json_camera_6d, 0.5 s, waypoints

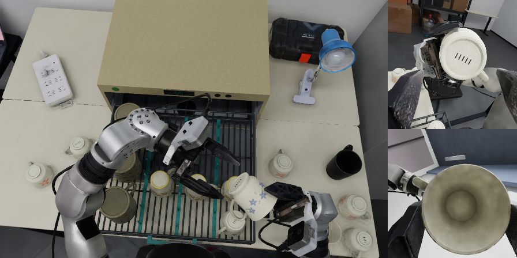R 109 121 554, -83 -22 -51, 53 -55 -64, 66. L 57 85 560, 85 51 -10, -47 67 -57, 71. Camera 958, 0 -40 -92
{"right": {"position": [0.109, 0.121, 0.554], "rotation": [0.141, 0.806, -0.574, 0.534, -0.551, -0.642], "gripper": 0.066}, "left": {"position": [0.057, 0.085, 0.560], "rotation": [0.222, -0.537, -0.814, -0.469, 0.673, -0.571], "gripper": 0.071}}

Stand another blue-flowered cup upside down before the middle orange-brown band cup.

{"right": {"position": [0.109, 0.121, 0.554], "rotation": [0.141, 0.806, -0.574, 0.534, -0.551, -0.642], "gripper": 0.050}, "left": {"position": [0.093, 0.106, 0.552], "rotation": [0.217, -0.542, -0.812, -0.485, 0.662, -0.571], "gripper": 0.071}}
